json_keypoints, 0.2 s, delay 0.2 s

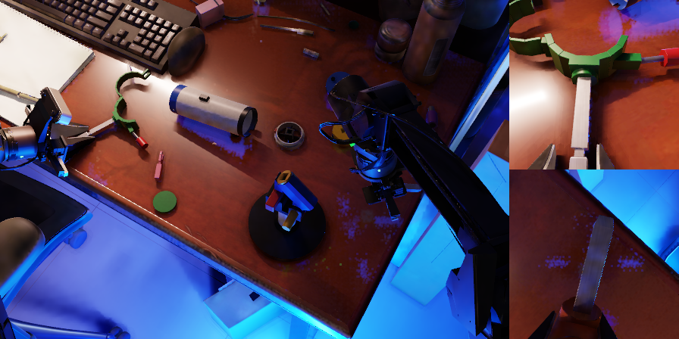R 414 -175 73, 8 -22 -97, -98 -21 -3, 27. L 549 353 11, 47 -73 -50, -84 -54 0, 27. Camera 2 -4 879, 48 4 -88, 2 -100 -3
{"right": {"points": [404.5, -148.6, 189.5, 437.0, -169.7, 73.5, 390.8, -179.7, 72.0]}, "left": {"points": [492.9, 440.6, 70.7, 529.3, 340.2, 11.1, 568.9, 365.7, 10.9]}}

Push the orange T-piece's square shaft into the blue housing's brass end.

{"right": {"points": [345.0, -138.1, 227.6, 375.4, -146.2, 111.3, 355.7, -147.0, 108.0]}, "left": {"points": [493.4, 439.6, 77.1, 529.9, 337.7, 20.0, 570.2, 363.0, 20.4]}}
